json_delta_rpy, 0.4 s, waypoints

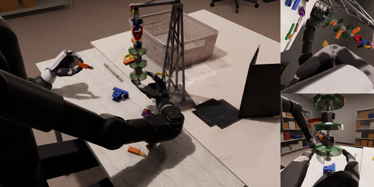R 460 0 128, -54 81 24, 83 55 0, 61, tips 6 82 173, 7 160 179, -12 101 122, -23 102 121, -37 101 123. L 310 157 140, 43 -90 12, 43 32 85, 14, tips 29 113 162, 31 153 166, 30 111 106, 50 114 101, 65 118 97. Camera 47 -779 683, 39 72 -58, 88 -48 -1

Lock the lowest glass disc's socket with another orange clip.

{"right": {"position": {"x": 0.2, "y": -0.2, "z": -0.2}, "rotation": {"roll": 0.0, "pitch": 0.0, "yaw": -0.1}, "grip": 0.48, "thumb": {"thumb_x": 0.0, "thumb_y": -0.3, "thumb_z": 0.0}, "index": {"index_x": 0.0, "index_y": -0.4, "index_z": 0.1}, "middle": {"middle_x": 0.0, "middle_y": 0.0, "middle_z": -0.1}}, "left": {"position": {"x": 27.1, "y": -19.0, "z": 16.3}, "rotation": {"roll": -25.9, "pitch": 5.9, "yaw": -2.4}, "grip": 0.03, "thumb": {"thumb_x": 0.0, "thumb_y": -0.2, "thumb_z": 0.1}, "index": {"index_x": 0.0, "index_y": 0.1, "index_z": 0.0}}}
